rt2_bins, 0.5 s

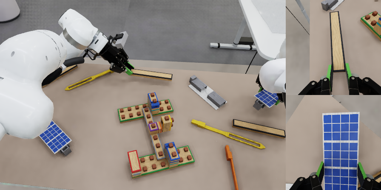R 590 -488 69, 13 -16 -98, -77 -64 0, 72. L 702 89 63, -7 -70 -71, -99 10 0, 31. Camera 7 -29 738, 63 5 -77, 8 -100 0

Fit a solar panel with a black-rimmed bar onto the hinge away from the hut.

0 128 128 128 128 128 128 162 128 128 128 128 128 128 254
